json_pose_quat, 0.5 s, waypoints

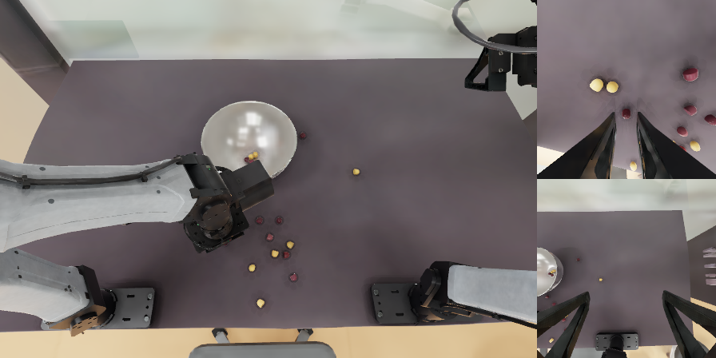R 279 -357 310, 47 0 -88, 0 -100 0, 98. L 131 85 28, 1 3 -100, 45 -89 -2, 29. Camera -33 -2 617, 45 -2 -89, -2 -100 1
{"right": {"position": [0.279, -0.357, 0.310], "rotation": [0.002, -0.970, 0.001, -0.242], "gripper": 0.098}, "left": {"position": [0.131, 0.085, 0.028], "rotation": [0.012, -0.973, -0.231, -0.009], "gripper": 0.029}}

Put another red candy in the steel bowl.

{"right": {"position": [0.279, -0.357, 0.311], "rotation": [0.001, -0.970, 0.001, -0.243]}, "left": {"position": [0.125, 0.084, 0.016], "rotation": [0.008, -0.973, -0.231, 0.003], "gripper": 0.030}}
